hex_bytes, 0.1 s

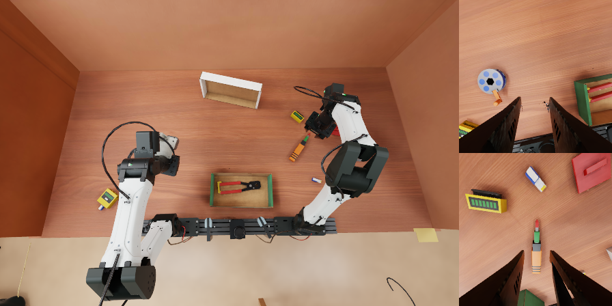R 349 800 341, 0 100 2, 80 1 -60, 39. L -216 728 193, 8 94 33, 97 0 -24, 42. Camera 878, 0 95 30, 100 0 0

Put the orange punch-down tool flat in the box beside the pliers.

7CB81F8827EA7DB8099227F67FF80A7FF7FD7F88ED
